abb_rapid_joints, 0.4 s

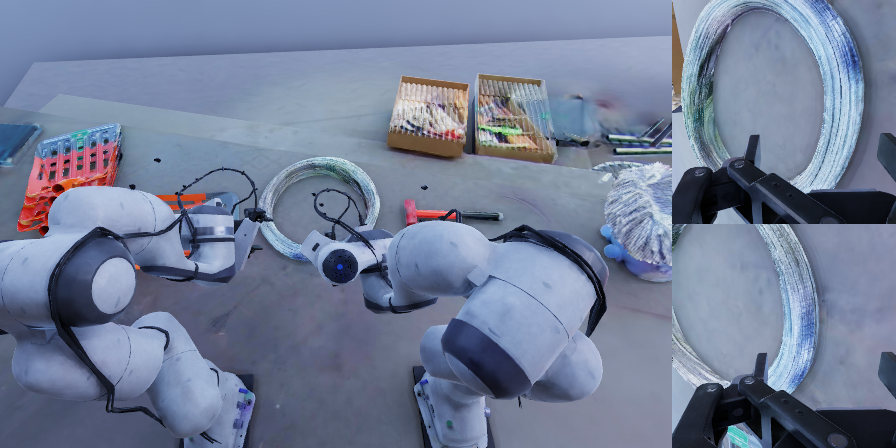R joints -7 -16 49 -160 -59 172 3, 341 -10 149, 54 5 -84, -83 -11 -55, 85. L joints -53 -13 44 -158 -94 159 29, 432 184 146, 42 -56 -71, -61 40 -68, 88. Camera -188 -17 1093, 56 -1 -83, -4 -100 -2
T_ROB_R: MoveAbsJ [-6.9,-16.4,48.9,-160.3,-59.1,171.8,2.7], vmax, fine, tool0;
T_ROB_R: g_MoveTo 84.6;
T_ROB_L: MoveAbsJ [-53.5,-13.3,44.2,-158.3,-94.3,159.2,28.7], vmax, fine, tool0;
T_ROB_L: g_MoveTo 88.0;

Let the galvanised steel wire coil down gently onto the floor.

Stop;
